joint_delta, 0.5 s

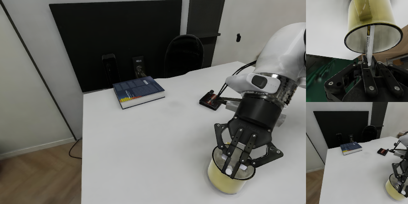R joints -30 79 42 -125 -19 167 -106, 331 337 106, -34 64 -69, -89 -46 1, 15. Camera 239 541 410, 77 -27 -58, -36 -93 -4

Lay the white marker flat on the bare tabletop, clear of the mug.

R498461516467505506525485
